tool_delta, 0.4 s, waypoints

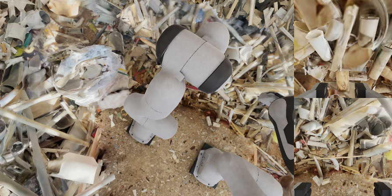R 575 721 76, 1 100 -1, 85 -1 -53, 78. L 290 962 306, -17 89 -43, 93 0 -38, 35. Camera 1037, 0 98 18, 100 0 0

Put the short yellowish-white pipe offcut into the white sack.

L501501540500501500502
